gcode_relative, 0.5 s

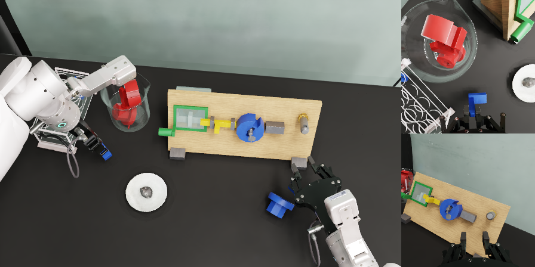R 570 -175 132, 88 46 -11, 48 -86 19, 26. L 599 241 88, 17 -15 -97, -68 -73 -1, 9. Camera 192 -28 1007, 44 6 -90, 13 -99 0

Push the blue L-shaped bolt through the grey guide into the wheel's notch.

T1 G91 G1 X-55.3 Y80.1 Z63.6 A18.2 B5.7 C17.9 S26.0
T2 G91 G1 X-37.0 Y-90.8 Z56.1 A-20.7 B-21.8 C5.2 S0.0
